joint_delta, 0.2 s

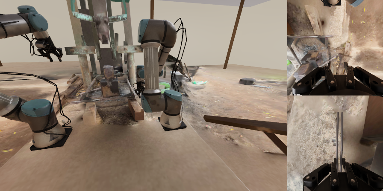R joints 90 -78 126 -138 -90 -16, 451 -246 39, 0 0 -100, -28 96 0, 25. L joints 63 -128 112 -99 -77 -25, 367 407 429, 47 1 -88, -2 100 0, 53. Camera -621 -60 501, 91 -18 -38, -20 -98 -1

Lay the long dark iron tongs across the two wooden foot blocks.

R525401459637500525475 L250454557570604232499
